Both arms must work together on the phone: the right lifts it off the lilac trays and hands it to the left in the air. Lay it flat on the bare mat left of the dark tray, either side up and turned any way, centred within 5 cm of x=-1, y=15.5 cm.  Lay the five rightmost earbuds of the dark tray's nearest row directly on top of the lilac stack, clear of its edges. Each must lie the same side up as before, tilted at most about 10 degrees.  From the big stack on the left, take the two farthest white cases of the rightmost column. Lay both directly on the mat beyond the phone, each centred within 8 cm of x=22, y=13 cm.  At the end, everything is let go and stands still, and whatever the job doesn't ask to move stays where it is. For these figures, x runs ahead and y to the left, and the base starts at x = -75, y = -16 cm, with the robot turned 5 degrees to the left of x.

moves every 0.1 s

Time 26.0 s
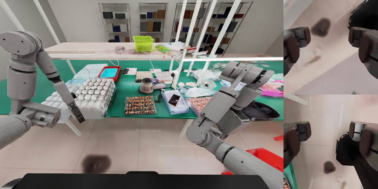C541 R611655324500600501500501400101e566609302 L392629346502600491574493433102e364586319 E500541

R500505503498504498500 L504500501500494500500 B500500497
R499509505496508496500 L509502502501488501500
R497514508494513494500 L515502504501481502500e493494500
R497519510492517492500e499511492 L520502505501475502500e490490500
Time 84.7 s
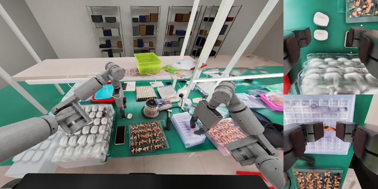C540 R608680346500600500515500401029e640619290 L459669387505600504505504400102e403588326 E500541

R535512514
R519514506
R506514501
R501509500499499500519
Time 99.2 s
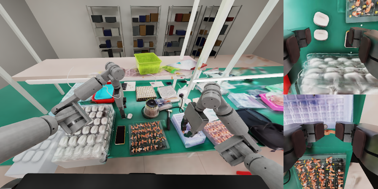C540 R589679342500600499509499400027e628621294 L459669387505600504505504400102e403588326 E500541

R542507518500493500500
R529514512500496499500
R515514505
R504513500
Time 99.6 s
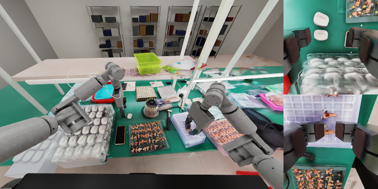C540 R599684347500600500515499401027e636619292 L459669387505600504505504400102e403588326 E500541

R500508499500500500520
R500502499500500500520
R500500500500500500505
hold
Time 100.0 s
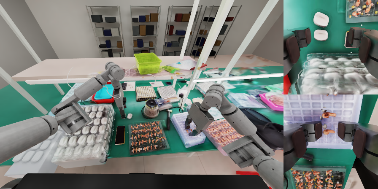C540 R599685346500600499515499401046e637620291 L459669387505600504505504400102e403588326 E500541

hold
hold
hold
hold
R498489499
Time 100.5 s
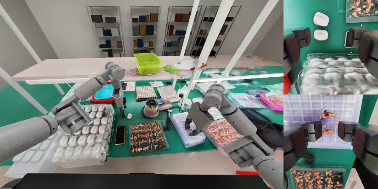C540 R599685346500600499515499401046e637620291 L459669387505600504505504400102e403588326 E500541

R496478498
R475483492
R456494483
R446499478
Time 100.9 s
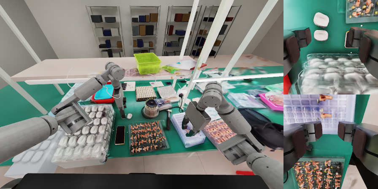C540 R590679343501600500514499401046e630620295 L459669387505600504505504400102e403588326 E500541

R444501477
R442502476500502501500
R442502476500504501500e449513497
R442503475500507500500e446513493
